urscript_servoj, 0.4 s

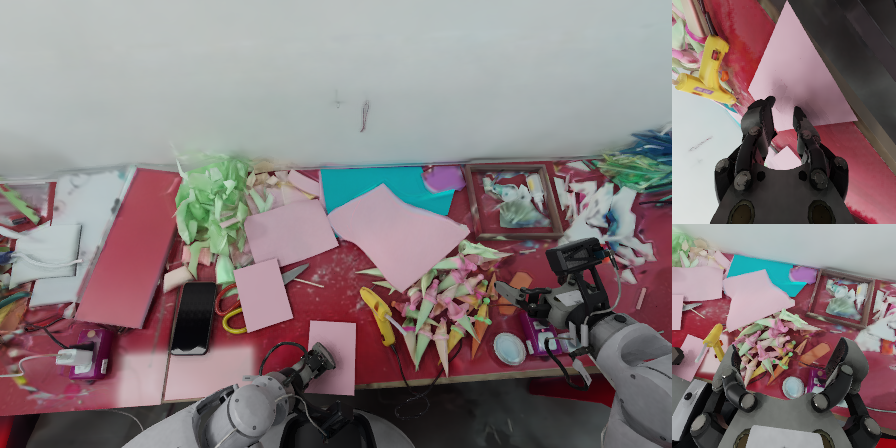R joints -107 -79 124 -133 -52 -29 62, 360 -347 234, 79 21 -57, 26 -97 0, 121. L joints 80 -54 -27 -108 154 -32 -12, 249 20 19, 41 -51 -75, -46 59 -66, 22. Camera 184 12 800, 44 -4 -89, -4 -100 3
servoj([-1.8721, -1.3725, 2.1642, -2.3203, -0.8992, -0.5087, 1.0809]) # right
rq_move(0) # right
servoj([1.4011, -0.9450, -0.4745, -1.8830, 2.6838, -0.5655, -0.2171]) # left
rq_move(209) # left

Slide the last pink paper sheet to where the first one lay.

servoj([1.4842, -0.6955, -0.5249, -1.9581, 2.6495, -0.4125, -0.1615]) # left
rq_move(207) # left
